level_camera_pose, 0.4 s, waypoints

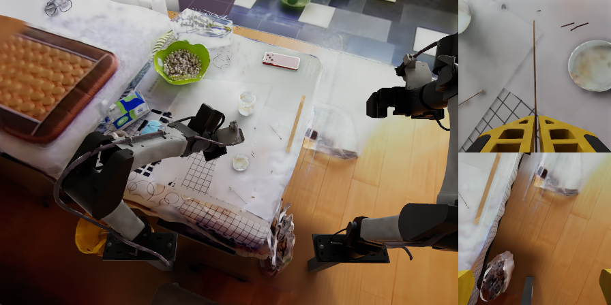R 407 529 428, 0 89 46, 100 1 -2, 94. L -25 762 471, 37 83 42, 30 32 -90, 1. Camera 849, 0 87 50, 100 0 0
R602632357500589546600501498094 L494690368537583542530532410001

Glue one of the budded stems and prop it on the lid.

L492698356548583529539510408000
